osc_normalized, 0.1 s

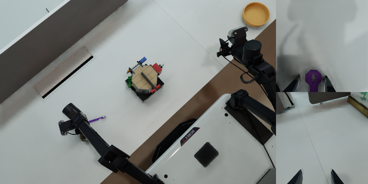R 270 -390 269, 81 -32 -49, -38 -92 -3, 39. L 497 398 13, 15 30 -94, 91 -42 1, 33. Camera 204 200 1200, 17 -13 -98, -69 -73 -2

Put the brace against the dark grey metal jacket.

[0.000, -0.005, -0.003, 0.000, 0.011, 0.002, 0.09, 0.000, 0.000, 0.000, 0.000, 0.000, 0.000, 0.78]
